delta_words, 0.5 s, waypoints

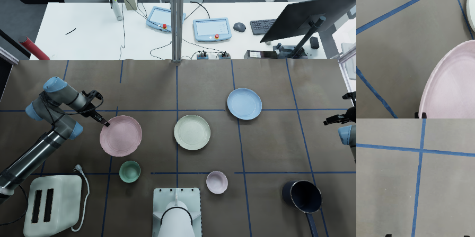R 808 865 260, -2 100 -2, 100 2 9, 88. L -388 902 266, 42 86 -30, 70 -52 -50, 3. Camera 1068, 0 95 31, 100 0 0

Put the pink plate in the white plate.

L right 16 up 22 ccw 3 close 3
